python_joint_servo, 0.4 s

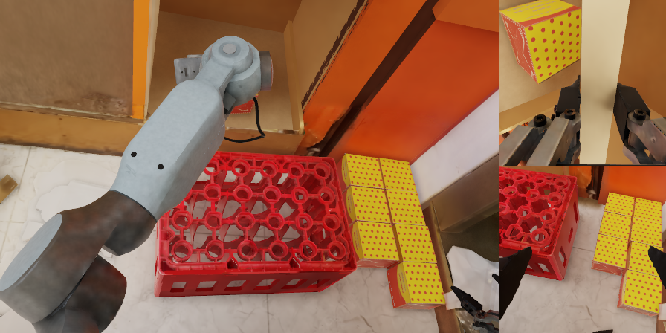R joints -108 82 74 135 11 -34 -47, 289 -342 261, 77 20 -60, 24 -97 0, 92. L joints 15 -76 9 -68 -137 -32 -43, 758 76 217, 73 -15 -67, 69 19 70, 23. Camera 120 215 863, 50 -22 -84, -3 -97 24
right.servo_j([-1.889, 1.425, 1.294, 2.364, 0.198, -0.596, -0.813])
right.gripper.move(0.092)
left.servo_j([0.257, -1.333, 0.159, -1.185, -2.383, -0.558, -0.755])
left.gripper.move(0.023)

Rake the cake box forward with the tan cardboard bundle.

left.servo_j([0.279, -1.273, 0.234, -1.342, -2.331, -0.588, -0.853])
left.gripper.move(0.000)
